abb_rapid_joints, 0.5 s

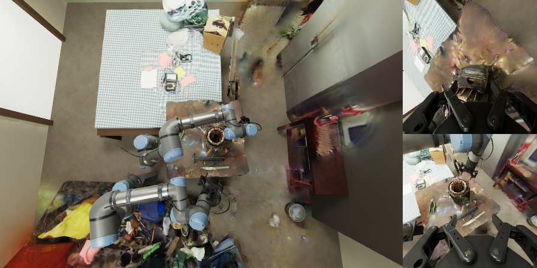R joints -60 -104 -75 -64 119 -45, 595 156 423, 9 61 -78, 99 -14 0, 87. L joints -55 -129 -56 -97 108 -36, 608 549 194, -34 13 -93, 86 -35 -37, 84. Camera 480 245 1391, -5 14 -99, 94 35 0
T_ROB_R: MoveAbsJ [-59.8,-104.3,-75.4,-64.0,119.2,-45.0], vmax, fine, tool0;
T_ROB_R: g_MoveTo 87.2;
T_ROB_L: MoveAbsJ [-55.4,-129.4,-55.8,-97.1,108.1,-36.0], vmax, fine, tool0;
T_ROB_L: g_MoveTo 83.6;

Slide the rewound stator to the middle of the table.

T_ROB_R: g_MoveTo 87.6;
T_ROB_L: MoveAbsJ [-55.7,-130.2,-55.7,-97.0,108.6,-36.8], vmax, fine, tool0;
T_ROB_L: g_MoveTo 83.0;
